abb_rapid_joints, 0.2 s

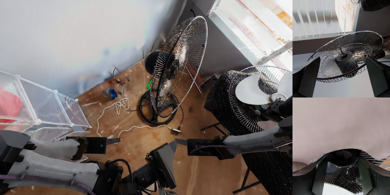R joints -56 110 76 -56 22 81, 168 -610 42, -31 -20 -93, -68 73 6, 56. L joints -109 80 44 20 -47 76, 18 -82 241, 47 -86 -18, -12 14 -98, 87. Camera 57 -9 726, 27 2 -96, 2 -100 -2
T_ROB_R: MoveAbsJ [-55.8,110.2,76.2,-56.2,21.7,80.8], vmax, fine, tool0;
T_ROB_R: g_MoveTo 55.9;
T_ROB_L: MoveAbsJ [-109.4,80.2,44.4,20.2,-47.1,76.4], vmax, fine, tool0;
T_ROB_L: g_MoveTo 87.0;

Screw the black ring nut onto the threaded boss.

T_ROB_R: MoveAbsJ [-52.8,108.7,83.7,-64.6,20.8,76.2], vmax, fine, tool0;
T_ROB_R: g_MoveTo 15.1;
